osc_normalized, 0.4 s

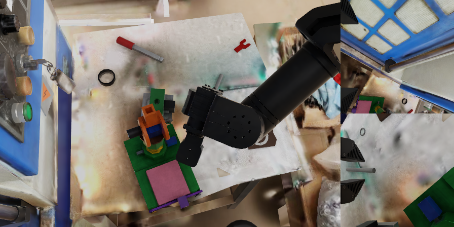R 397 -334 57, 20 -46 -87, 92 39 0, 32. L 265 234 528, 54 -9 -84, -16 -99 0, 108. Camera 169 35 1039, 26 -26 -93, -71 -71 0

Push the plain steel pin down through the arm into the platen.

[0.032, -0.072, -0.134, 0.000, -0.004, -0.035, 0.57, 0.000, 0.000, 0.000, 0.000, 0.000, 0.000, -1.00]
